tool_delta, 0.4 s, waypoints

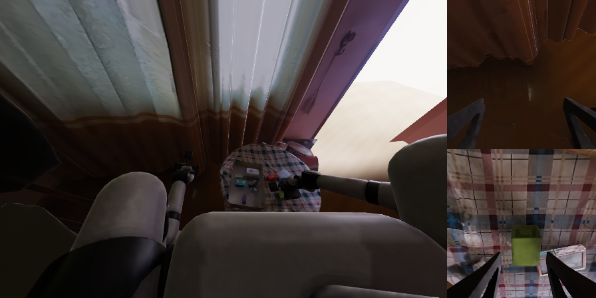R 343 674 305, 0 100 -1, -1 1 100, 50. L -221 644 464, -14 69 71, 97 22 -3, 89. Base. Camera 722, 0 72 70, 100 0 0

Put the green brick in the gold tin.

R500501511500500500499 L500500500500500500501 B500500500
